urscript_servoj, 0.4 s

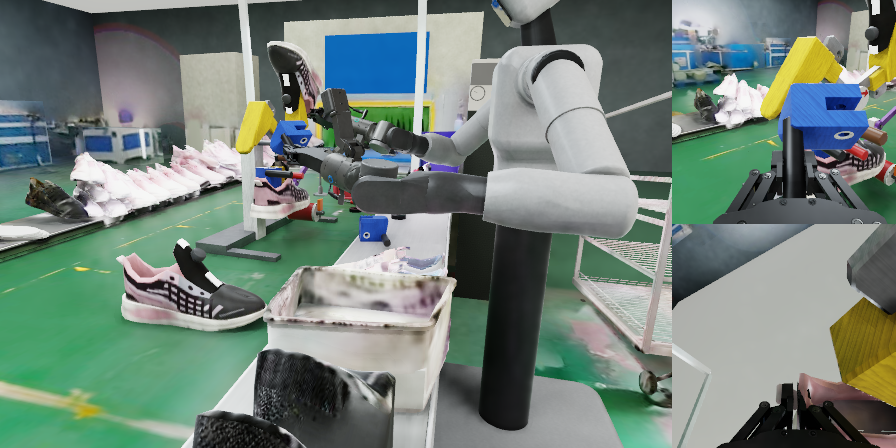R joints 44 27 -59 -99 -130 23 63, 610 -149 318, 95 -20 24, 6 87 49, 4. L joints 15 49 -11 -102 -56 -7 -34, 486 292 251, 80 -58 16, -59 -81 0, 17. Camera 146 1144 328, 27 -93 -25, -96 -28 1
servoj([0.7727, 0.4641, -1.0254, -1.7229, -2.2660, 0.3944, 1.1043]) # right
rq_move(241) # right
servoj([0.2554, 0.8619, -0.1838, -1.7868, -0.9695, -0.1216, -0.6017]) # left
rq_move(195) # left

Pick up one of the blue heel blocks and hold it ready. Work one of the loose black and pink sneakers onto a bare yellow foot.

servoj([0.6981, 0.3978, -1.0272, -1.6363, -2.2629, 0.5669, 1.0700]) # right
rq_move(255) # right
rq_move(255) # left
